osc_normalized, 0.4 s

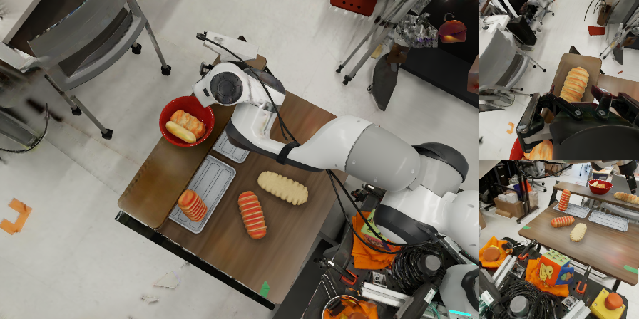R 890 -129 200, 36 -47 -81, -91 -38 -18, 88. Camera 524 336 1204, 17 -25 -95, -82 -57 0

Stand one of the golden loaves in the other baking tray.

[-0.002, 0.004, -0.186, 0.000, 0.000, 0.000, -0.99]
